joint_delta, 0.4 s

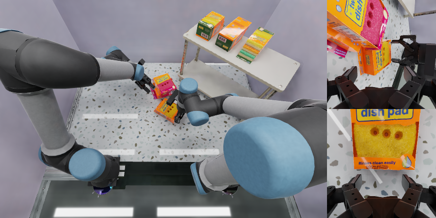R joints -165 -91 143 -142 -90 -42, 289 -92 44, 0 0 -100, 84 -55 0, 72. L joints -199 -66 113 -112 -146 31, 424 82 113, -49 -71 -51, -33 -39 86, 85. Camera -104 15 852, 48 0 -88, 0 -100 0

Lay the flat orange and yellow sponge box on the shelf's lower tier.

R500500500500500500501 L476522528473454488500
